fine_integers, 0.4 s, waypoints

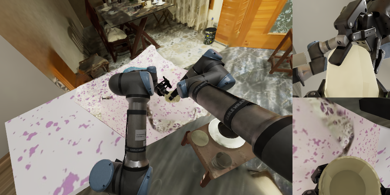R 516 151 204, -29 53 -79, -86 21 46, 76. L 513 166 200, -57 -74 35, 1 42 91, 73. Camera 70 2 785, 51 41 -75, 41 -89 -20
51583,15062,20418,-16603,23900,9795,7569,51260,16638,20006,10976,-5402,-3532,7348

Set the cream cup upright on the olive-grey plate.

51583,15062,20418,-16603,23900,9794,3568,51265,16633,20027,10958,-5391,-3512,8757
